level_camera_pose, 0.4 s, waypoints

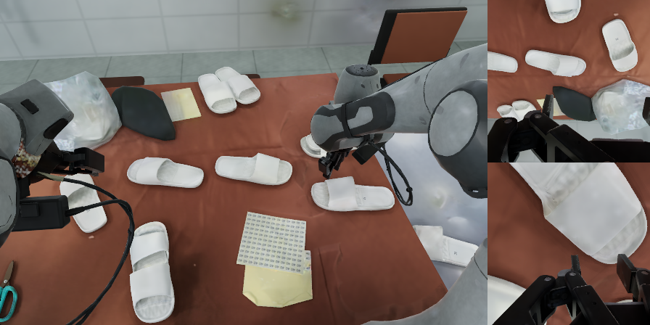R 254 777 648, 0 100 0, -71 -1 -70, 42. L -294 452 373, -5 87 49, -100 -1 -8, 87. Camera 860, 0 75 66, 100 0 0
R564694412500600500429499430042 L426613343495587549400499492087

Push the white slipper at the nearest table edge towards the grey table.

R556694409500600500469500405042
